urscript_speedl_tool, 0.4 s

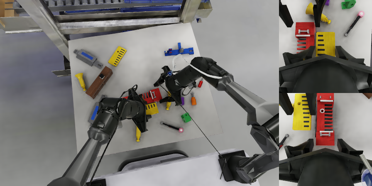R 89 707 202, -52 84 -16, -29 0 96, 62. L 30 682 124, 44 89 14, 28 1 -96, 43. Camera 750, 1 96 27, 100 -1 0

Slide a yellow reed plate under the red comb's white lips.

speedl(in_tool([-0.008, 0.002, 0.021, 0.00, 0.00, 0.00]), a=5) # right
rq_move(69) # right
speedl(in_tool([0.000, 0.000, 0.000, 0.00, 0.00, 0.00]), a=5) # left
rq_move(255) # left
